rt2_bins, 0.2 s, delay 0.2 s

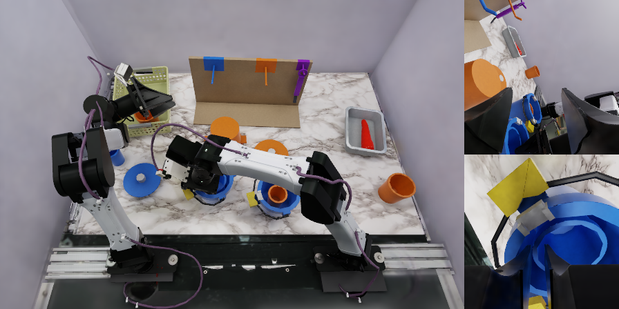R 194 112 96, 6 25 -96, 99 -14 3, 15. L 414 228 253, 45 -88 11, -38 -8 92, 58. Camera -109 44 852, 49 -1 -87, -1 -100 0

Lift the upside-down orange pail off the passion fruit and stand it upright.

0 122 115 140 139 127 120 215 129 120 119 141 111 117 94
